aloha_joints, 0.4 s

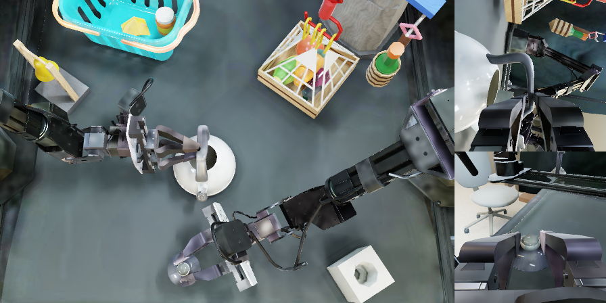R joints 21 29 28 -6 -44 4, -213 52 74, -41 88 -24, 91 42 -1, 21. L joints -2 19 60 -3 -79 -101, -14 41 116, 0 -100 0, 20 0 98, 7. Camera -242 -14 848, 29 0 -96, 0 -100 0
[-0.032, 0.329, 1.049, -0.047, -1.371, -1.757, 0.12, 0.368, 0.499, 0.486, -0.104, -0.762, 0.070, 0.35]

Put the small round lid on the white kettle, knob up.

[-0.030, 0.329, 1.049, -0.045, -1.370, -1.760, 0.00, 0.309, 0.326, 0.700, -0.004, -0.824, 0.017, 0.00]
